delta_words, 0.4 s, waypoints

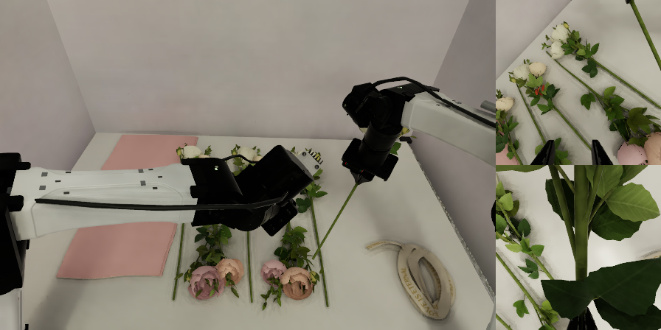R 270 526 546, 4 97 23, 82 10 -56, 4. L 62 467 431, 32 62 71, 67 39 -64, 31. Camera 691, 1 66 75, 100 -1 0

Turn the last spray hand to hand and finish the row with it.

R left 44 up 30 near 21 tipaway 3 cw 13 tipleft 2 close 4 L right 22 up 1 near 11 tipaway 11 cw 1 tipleft 9 open 1
